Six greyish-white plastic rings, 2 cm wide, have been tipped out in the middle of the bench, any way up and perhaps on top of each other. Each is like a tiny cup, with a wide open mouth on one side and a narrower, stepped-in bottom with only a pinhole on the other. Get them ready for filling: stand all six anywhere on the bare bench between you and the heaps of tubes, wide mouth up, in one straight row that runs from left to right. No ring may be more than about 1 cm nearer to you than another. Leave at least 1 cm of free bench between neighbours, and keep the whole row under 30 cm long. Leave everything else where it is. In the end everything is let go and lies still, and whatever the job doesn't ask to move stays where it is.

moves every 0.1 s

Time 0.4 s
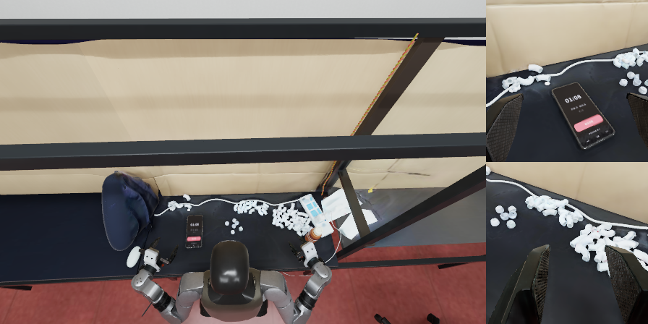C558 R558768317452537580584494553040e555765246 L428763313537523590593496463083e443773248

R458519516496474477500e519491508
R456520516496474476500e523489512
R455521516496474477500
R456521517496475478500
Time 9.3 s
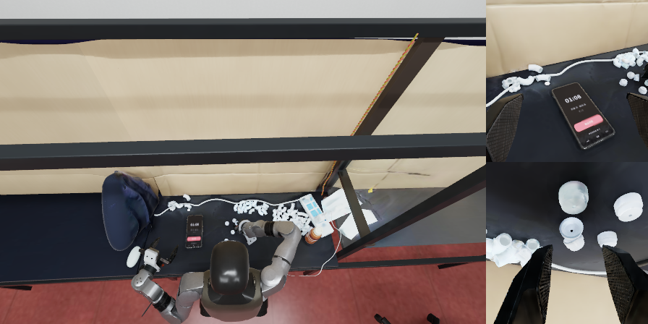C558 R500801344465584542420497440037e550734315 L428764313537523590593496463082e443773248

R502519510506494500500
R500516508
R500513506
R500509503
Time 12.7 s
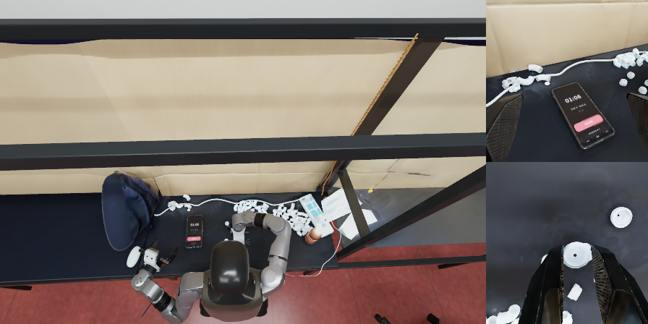C558 R499798326493599489400493496019e539731318 L428764313537523590593496463082e443773248

R489513484475524496490
R490511490476523496490
R493510496484516498490
R494509499492508500490
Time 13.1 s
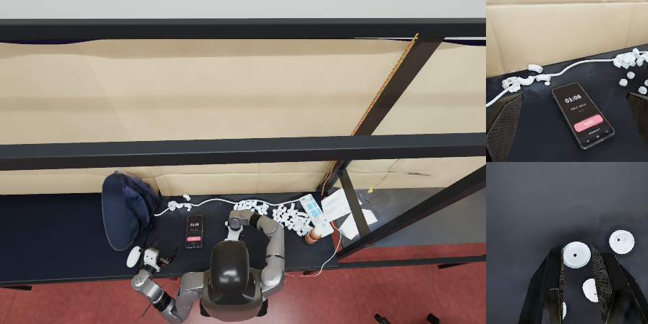C558 R496803322495594467402501519019e534740318 L428764313537523590593496463082e443773248

R497510501498503501490
R497512500
R498511501
R497508501
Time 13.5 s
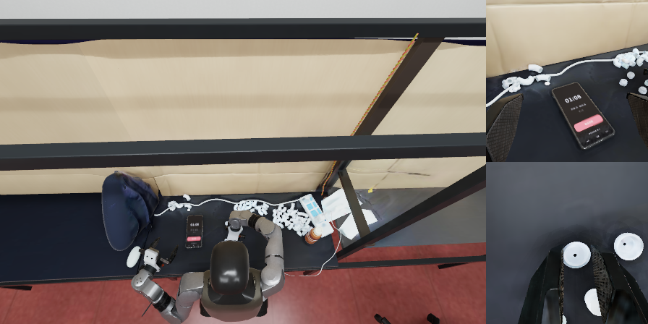C558 R496807322494594466402501520019e532742318 L428764313537523590593496463082e443773248

R497504501
R498501501
hold
hold
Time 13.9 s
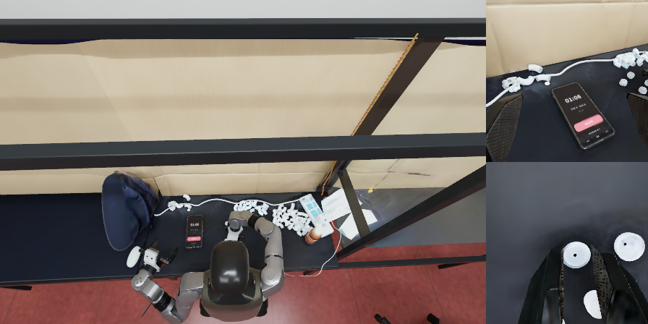C558 R496808322494594466402501520019e532743317 L428764313537523590593496463082e443773248

hold
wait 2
R499499500500500501516
R499499500500500501516
R499499500500500500512
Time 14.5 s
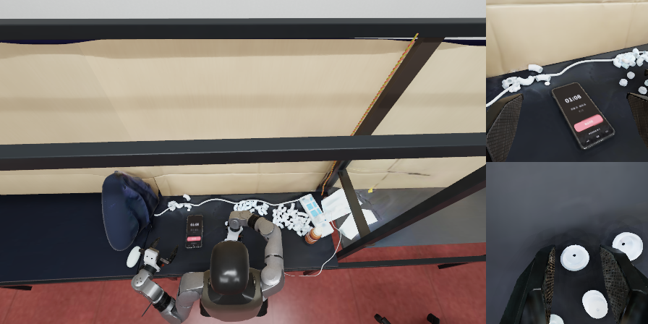C558 R496808322494594466402501520033e532743317 L428764313537523590593496463082e443773248

hold
R500494501
R499488501
R499478502510497498500
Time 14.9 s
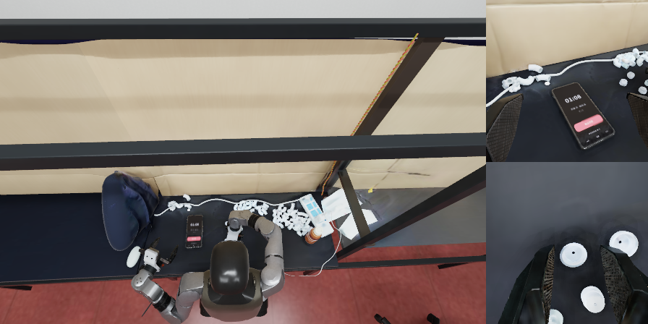C558 R495806323494594468402501520034e532741318 L428764313537523590593496463082e443773248

R499472504520493496500
R498470512527489494500
R497472519528488493500
R497492528528490494500
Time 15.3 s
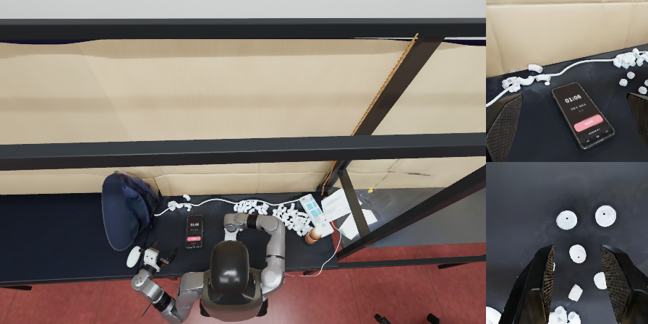C558 R494796326501600492400502509034e534730319 L428764313537523590593496463082e443773248

R499511532529490494500e490506501
R500522526524492495500e491516500
R500520520519493496500
R501518514511497498500
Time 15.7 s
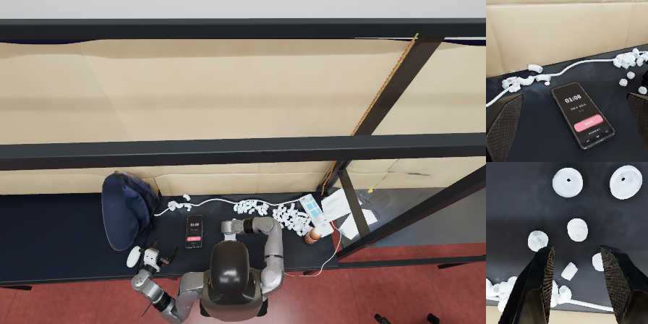C558 R494802334507598521400507499034e530733319 L428764313537523590593496463082e443773248

R501519509506498499500
R502516507
R501513506
R500509503
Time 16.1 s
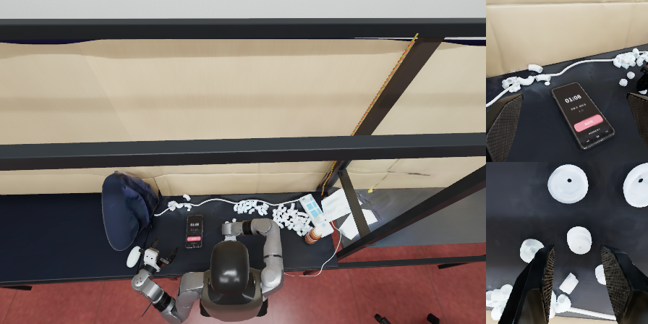C558 R494807336507597524400507499034e529736319 L428764313537523590593496463082e443773248

R499507500
R499504499
hold
hold
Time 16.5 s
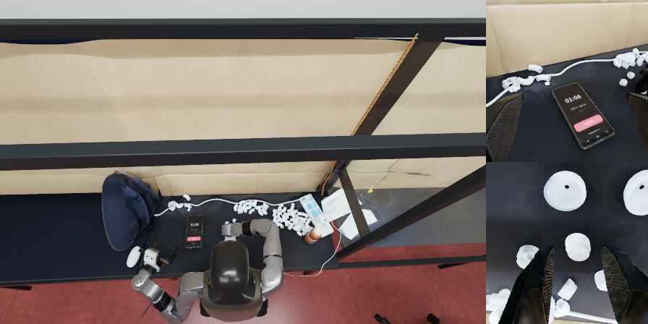C558 R494808336507597524400508499034e528737319 L428764313537523590593496463082e443773248

hold
hold
R499501500
hold
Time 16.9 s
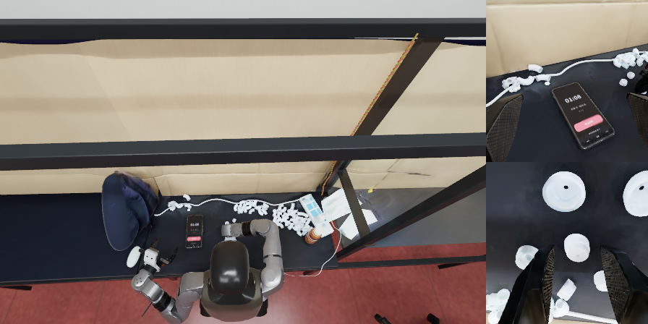C558 R494808336507597525400508498034e528738319 L428764313537523590593496463082e443773248

hold
hold
hold
R500500500500501500476
R500500499500501500476
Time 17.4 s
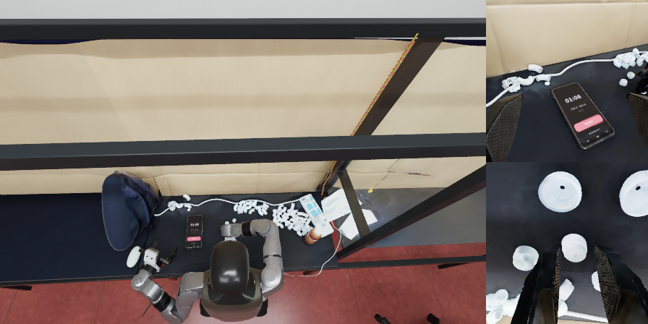C558 R494808336506597525400507498021e528738319 L428764313537523590593496463082e443773248

R500500499500501500485
R500499500500500500493
R500497500497503503493
R500495499494505505493
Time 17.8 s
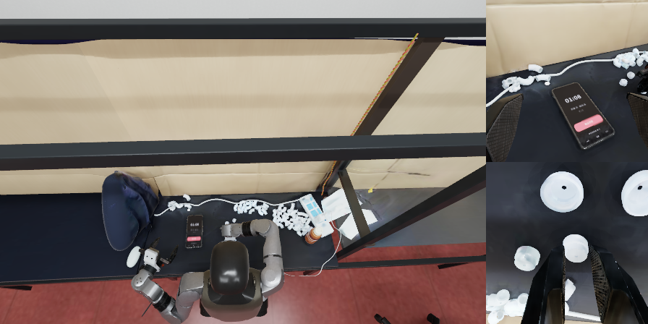C558 R494808336506597524400506500017e529738319 L428764313537523590593496463082e443773248

R499493498488512510490
R498492498483517514490
R498489498480521516490
R497487497480521517490
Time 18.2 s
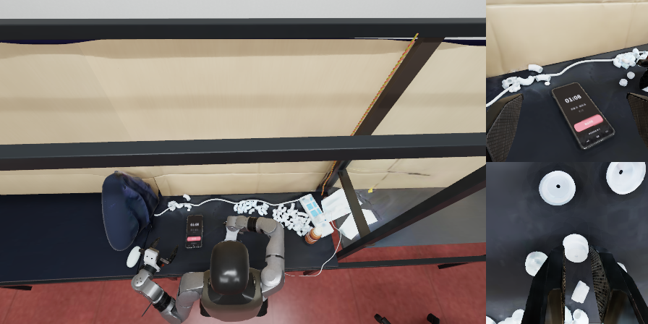C558 R495806335496600505402495520017e535738318 L428764313537523590593496463082e443773248

R498484495480521518490
R500483494480521518490
R503482491480520518490
R505482488480520518490
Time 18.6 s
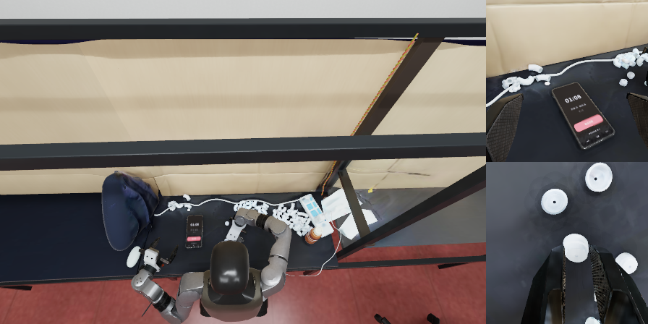C558 R497802333476596485412485546017e543739317 L428764313537523590593496463082e443773248

R509485486480520518490
R510488484480520519490
R509493485480520519490
R508495488481520519490
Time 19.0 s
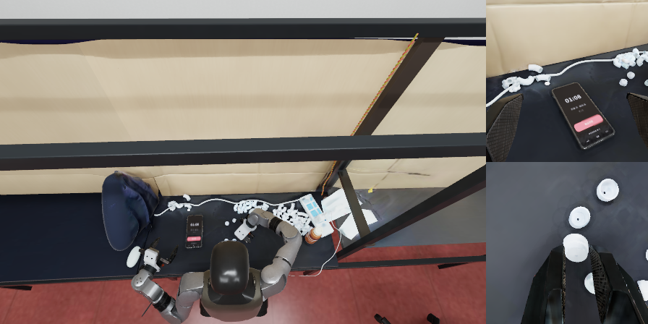C558 R503801326454584471430485570017e553742312 L428764313537523590593496463082e443773248

R506497492481520519490
R506498495482521518490e514522482
R504499498482521518490e508524483
R502499502482521518490
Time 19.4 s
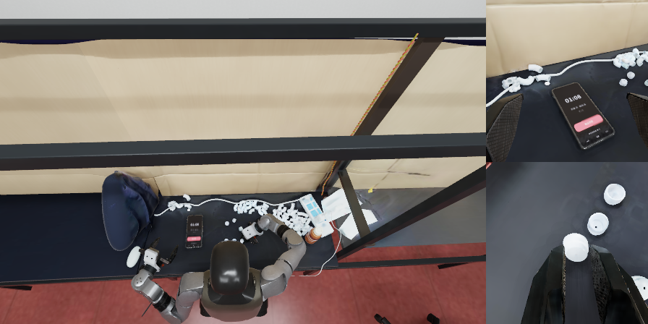C558 R505803322432566467451493587017e557750305 L428764313537523590593496463082e443773248

R500499506484519516490
R498500505486517515490
R500504505492512509490
R500508505497506505490
